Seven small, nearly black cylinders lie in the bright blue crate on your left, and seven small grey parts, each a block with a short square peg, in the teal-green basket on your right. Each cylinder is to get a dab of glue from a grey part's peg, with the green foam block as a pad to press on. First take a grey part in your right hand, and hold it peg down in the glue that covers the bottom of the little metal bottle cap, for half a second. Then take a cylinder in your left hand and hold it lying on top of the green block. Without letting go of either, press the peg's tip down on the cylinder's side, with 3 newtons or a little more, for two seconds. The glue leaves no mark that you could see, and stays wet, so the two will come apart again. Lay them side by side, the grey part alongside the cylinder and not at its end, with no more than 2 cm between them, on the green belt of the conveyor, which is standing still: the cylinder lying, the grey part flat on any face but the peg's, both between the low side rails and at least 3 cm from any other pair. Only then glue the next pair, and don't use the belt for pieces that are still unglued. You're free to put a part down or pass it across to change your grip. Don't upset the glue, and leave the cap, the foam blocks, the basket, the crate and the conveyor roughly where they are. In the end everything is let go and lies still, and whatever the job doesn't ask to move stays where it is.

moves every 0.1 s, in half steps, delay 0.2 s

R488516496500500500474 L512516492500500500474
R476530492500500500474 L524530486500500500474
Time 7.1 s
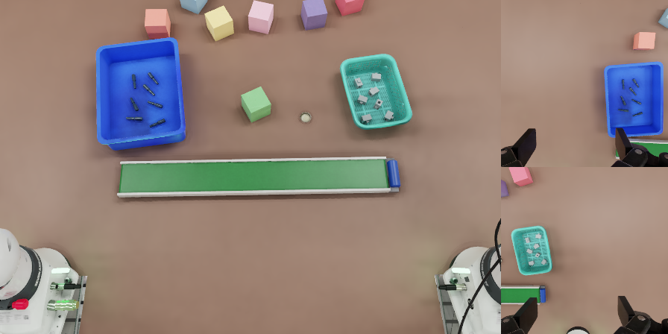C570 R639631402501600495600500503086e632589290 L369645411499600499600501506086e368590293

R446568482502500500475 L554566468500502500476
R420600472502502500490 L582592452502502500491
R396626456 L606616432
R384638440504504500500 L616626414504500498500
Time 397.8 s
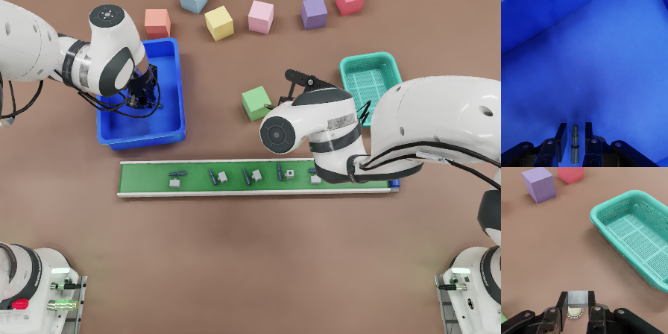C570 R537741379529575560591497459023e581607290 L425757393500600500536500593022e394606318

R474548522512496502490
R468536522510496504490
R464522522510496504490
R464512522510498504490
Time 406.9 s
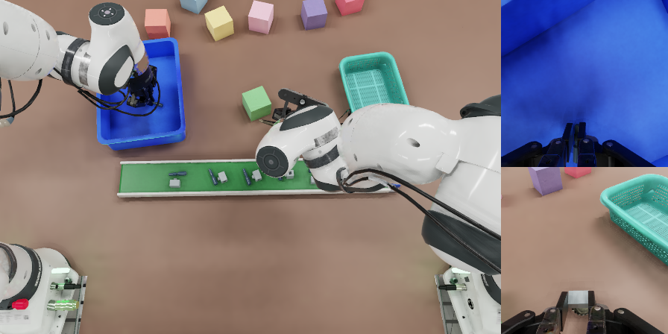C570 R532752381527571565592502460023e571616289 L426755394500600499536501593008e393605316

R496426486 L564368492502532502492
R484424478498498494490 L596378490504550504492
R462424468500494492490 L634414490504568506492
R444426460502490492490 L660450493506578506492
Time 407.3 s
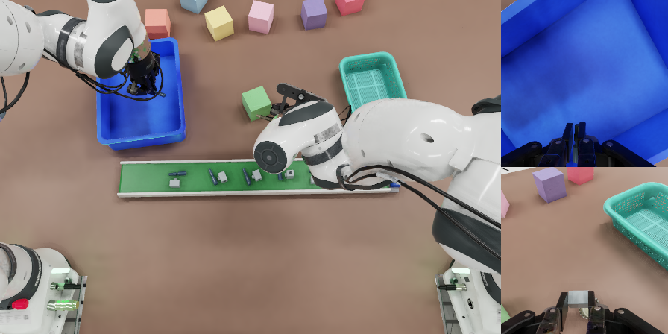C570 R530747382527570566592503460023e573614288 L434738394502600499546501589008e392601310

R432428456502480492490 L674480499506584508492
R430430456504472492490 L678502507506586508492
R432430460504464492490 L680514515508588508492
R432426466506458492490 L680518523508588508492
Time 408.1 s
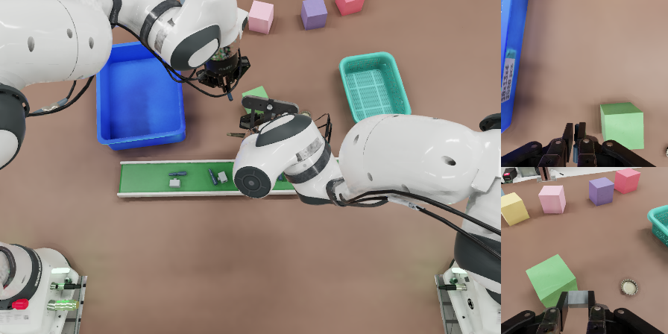C570 R509736372511568573599502483023e575611283 L484731388501600502596499529008e406610313

R472446482502474494490 L558548528506528506492
R484454486502480494490 L528550526506516504492
R494462494502486496490 L510542524506508504492
R500468498504488496490 L502534522506506502492
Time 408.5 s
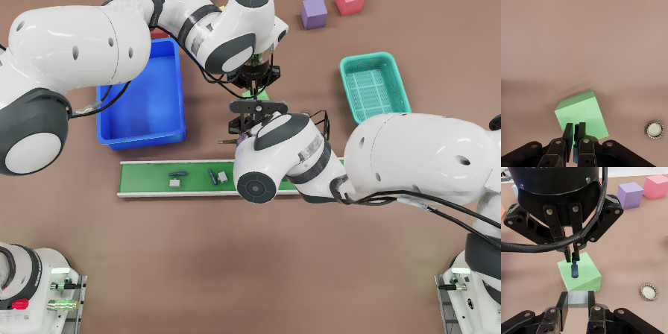C570 R501732369500568573600502498023e577609282 L500738389501600502600499506008e415620318

R504478508504490496490 L502524522508504502492
R506486516502492496490 L502520522508504500492
R508492518502494496490 L502516522508504500492
R508496522502496496490 L502516522508504500492
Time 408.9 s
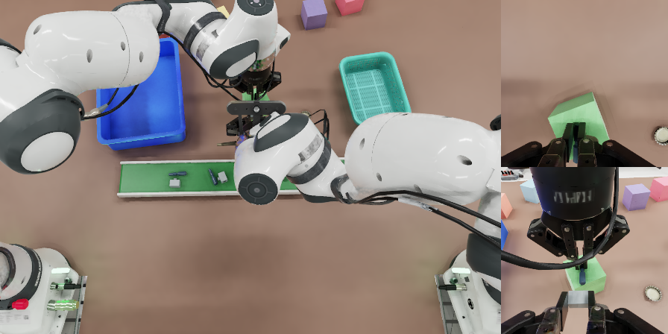C570 R500732369498568574600501501023e577609282 L500743389499600501600501505008e416623319

R506498518504494496490 L502514522508504500492
R502496516504494496490 L502514522508504500492
R500494512504494496490 L502512522508502500492
R498492512504496498490 L502512522508502500492
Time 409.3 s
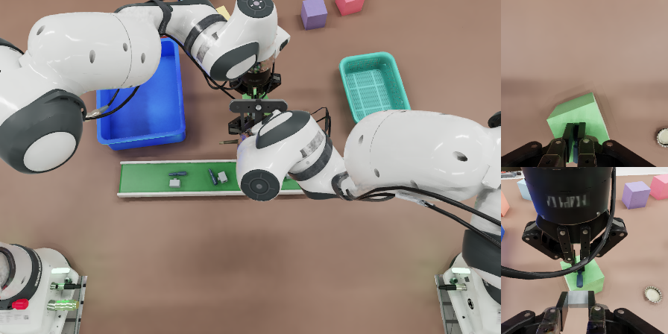C570 R501734371499569573600501501023e576610283 L500744389499600501600501504008e417623320

R496488512506496498490 L502512522508502500492
R496484512506496498490 L502512522508502500492
R496482512506496498490 L502512522508502500492
R496480512506496500490 L502512520508502500492
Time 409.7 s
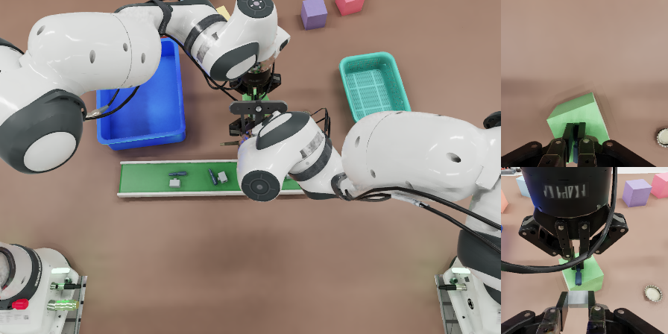C570 R501736371499569573600500501023e576610283 L500744389499600502600501504008e417623320

R496480512506496500490 L502512516
R496480512504496500490 L500512514
R498482510 L500512514
R500486506 L500512514
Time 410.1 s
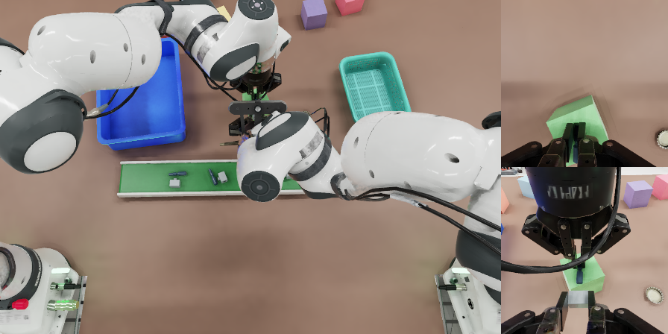C570 R501735371498568573600500502023e575611283 L500744390499600503600501502008e417623320

R502490500 L500512514
R502492496 L500512514
R502494494 L500512514
R502494494 L500512514
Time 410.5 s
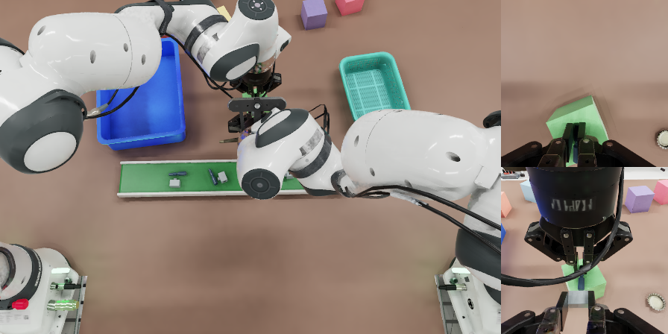C570 R500734373498567574600500503023e575611283 L500744390499600504600501502008e417623320

R502494496 L500512514
R504494496 L500512514
R504496496 L500512514
R506498496 L500512514
R508500496 L500512512
R508502498 L500512512
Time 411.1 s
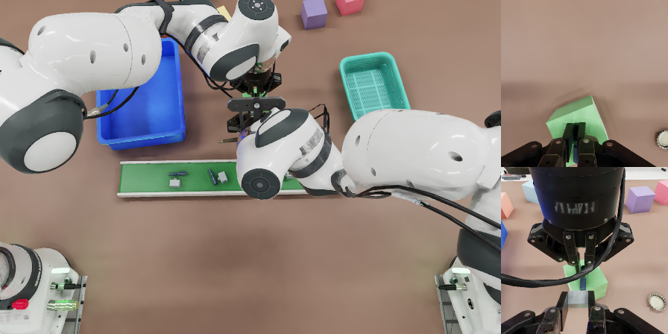C570 R500733373497567574600501503023e576610283 L500744390499600504600501502008e417623320

R506500498 L500512512
R504500498 L500512512
L500512512
L500512512
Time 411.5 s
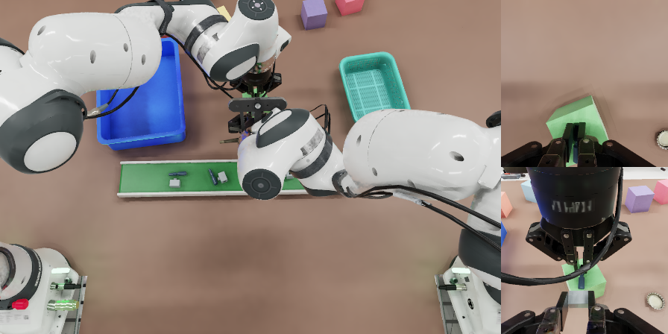C570 R500733372497567574600500503023e576610283 L500744390499600504600501502008e417623320

L500512512
L500512512
L500512512
R500502506 L500512512
R500504512 L500512510
R500508524 L500512508
R498514534 L500512506
R496520542 L500512504
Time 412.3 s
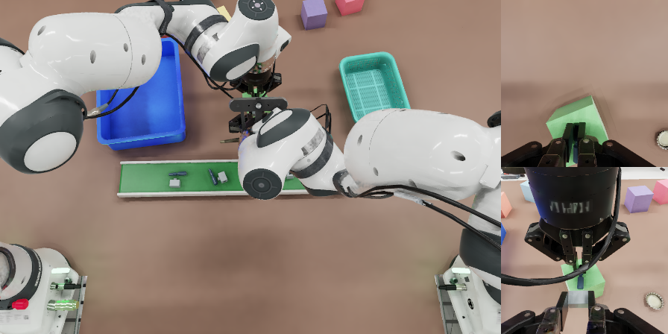C570 R501733373498567574600500503023e576610283 L500744390499600504600501502008e417623320

R492528550 L500512504
R486532548 L500512504
R482534546 L500512504
R478534538 L500512504
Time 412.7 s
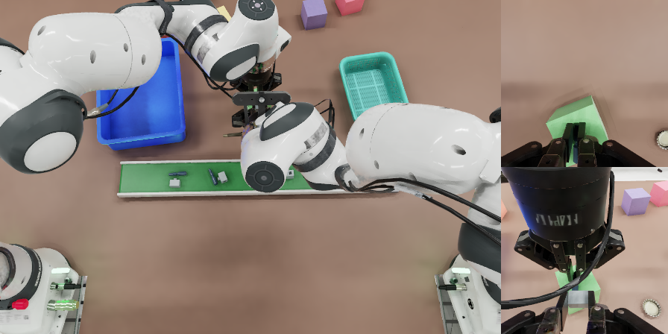C570 R503733376498567574600500502023e576610284 L500744390499600504600501502008e417623320

R476534530 L500512504
R476530524 L500512502
R476528520 L500512502
R478524520 L500512502
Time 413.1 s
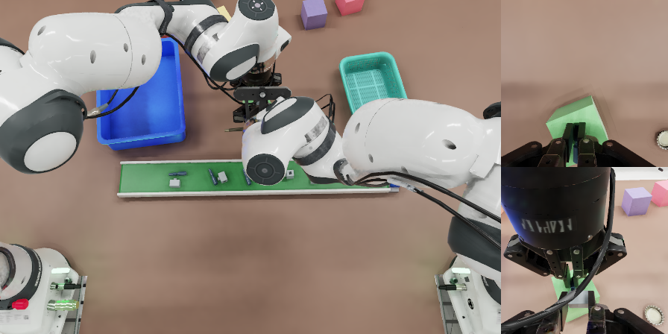C570 R503735379499568574600500502023e575612286 L500744390499600504600501502008e417623320

R478522518 L500512502
R480522518 L500512502
R480522518 L500512502
R482520516 L500512502
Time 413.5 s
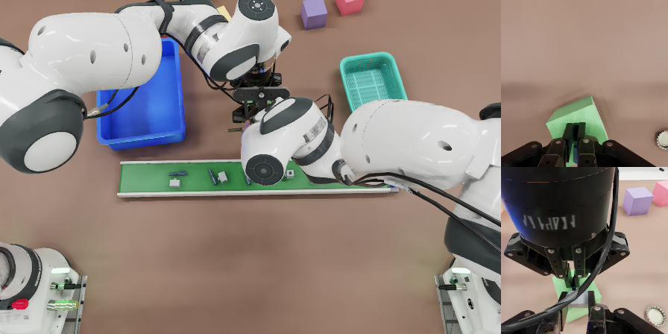C570 R502736380498567574600500502023e574613286 L500744390499600504600501502008e417623320

R486516512 L500512502
R490510506 L500512502
R494502500 L500512502
R498498494 L500512502
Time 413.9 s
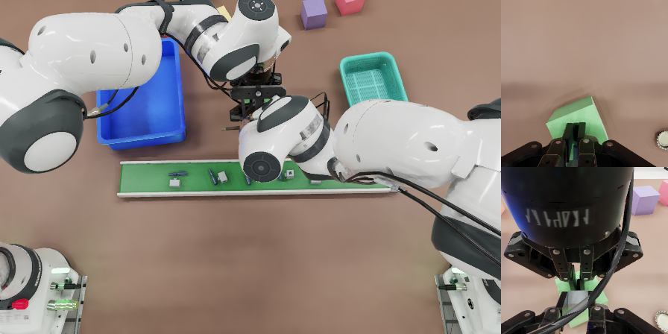C570 R501738382498567574600500503023e572615287 L500744390499600504600501502008e417623320

R502494494 L500512502
R506494494 L500512502
R506494496 L500512502
R506494496 L500512502
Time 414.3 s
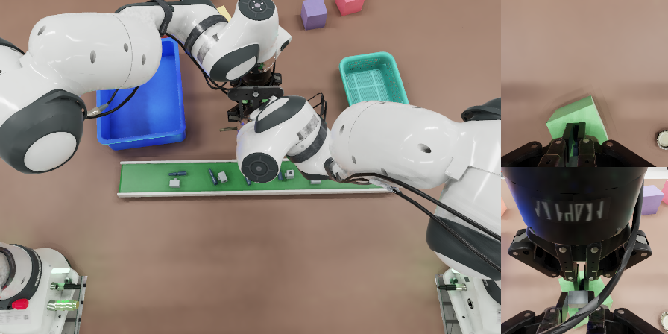C570 R499739382497567574600500504023e571616287 L500744390499600504600501502008e417623320

R506494496 L500512502
R506494496 L500512502
R506494496 L500512502
R506494496 L500512502
R508496494 L500512502
R508500494 L500512502
R508502496 L500512502
R506502498 L500512502
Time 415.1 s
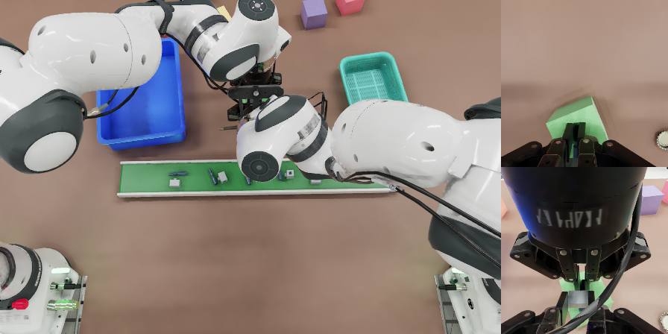C570 R499738382497567574600500504023e571616287 L500744390499600504600501502008e417623320

L500512502
L500512502
L500512502
L500512502
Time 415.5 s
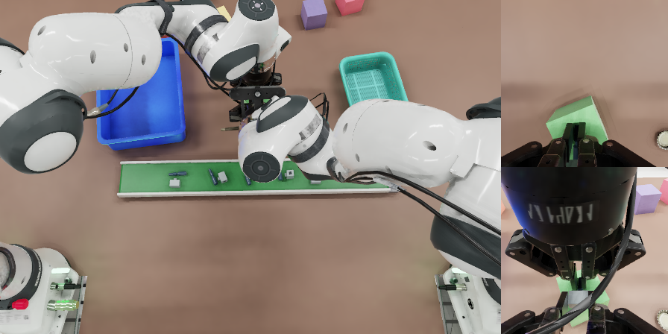C570 R500738382497568574600500503023e572615287 L500744390499600504600501502008e417623320

L500512502
R498500500 L500512502
R496504502 L500512502
R496506502 L500512502
R496508502 L500512502
R496510504 L500512502
R496512504 L500512502
R496514504 L500512502
R496514504 L500512502
R496514504 L500512502
R496512506 L500512502
R496512506 L500512502
R496512506 L500512502
R496512506 L500512502
R494510506 L500512502
R494508506 L500512502
R494508506 L500512502
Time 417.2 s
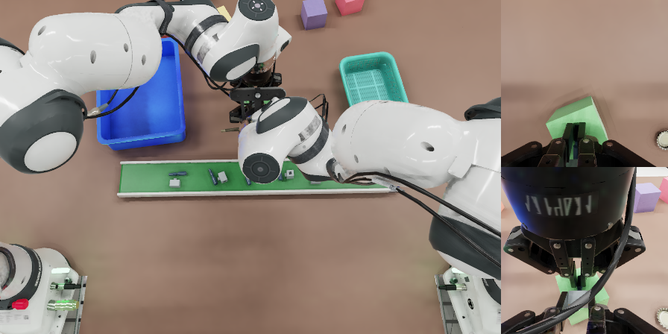C570 R501739381498568574600500503023e572616287 L500744390499600504600501502008e417623320

R494508504 L500512502
R496508504 L500512502
R496510504 L500512502
R496512504 L500512502
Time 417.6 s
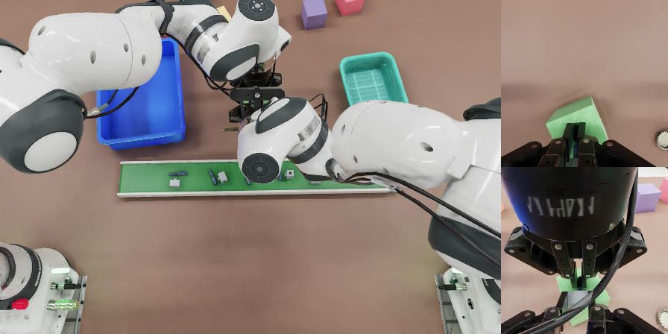C570 R500739382498567574600500503023e571616287 L500744390499600504600501502008e417623320

R498512502 L500512502
R498512502 L500512502
R498512500 L500512502
R500512500 L500512502
R500512500 L500512502
R500512500 L500512502
R500512500 L500512502
R500512500 L500512502
R500512500 L500512502
R500512500 L500512502
R500512500 L500512502
R500512500 L500512502
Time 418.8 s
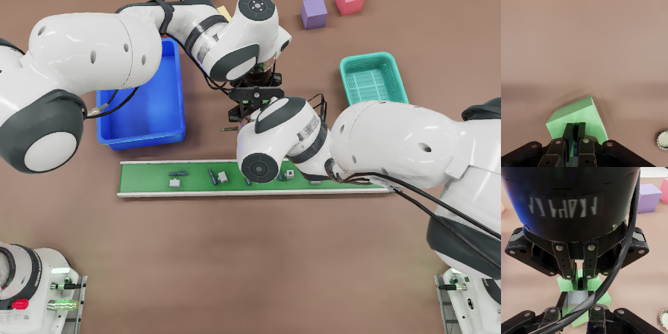C570 R500739382498567574600500503023e571616287 L500744390499600504600501502008e417623320

R500512500 L500512502
R500512500 L500512502
R500512500 L500512502
R500512500 L500512502
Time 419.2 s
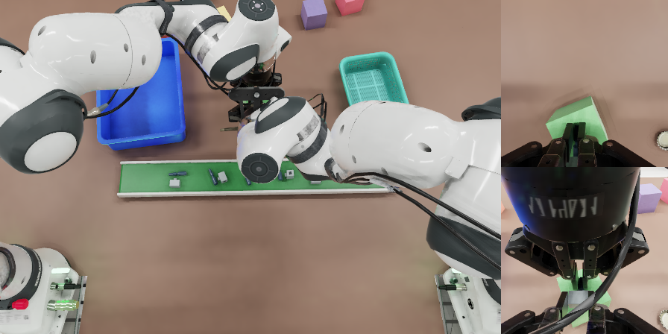C570 R500739382498567574600500503023e571616287 L500744390499600504600501502008e417623320

R500512500 L500512502
R500512500 L500512502
R500512500 L500512502
R500512500 L500512502
